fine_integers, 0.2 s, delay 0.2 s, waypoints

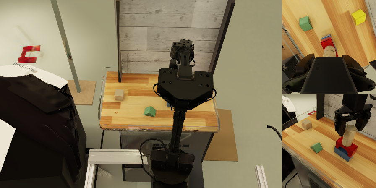R 269 -36 116, -2 0 -100, 89 -46 -2, 55. Camera -298 70 809, 60 2 -80, 2 -100 0
26917,-3617,11638,-26688,-16311,307,5525

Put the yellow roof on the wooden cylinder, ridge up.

29880,-2045,14138,-28049,-13150,-1415,5554
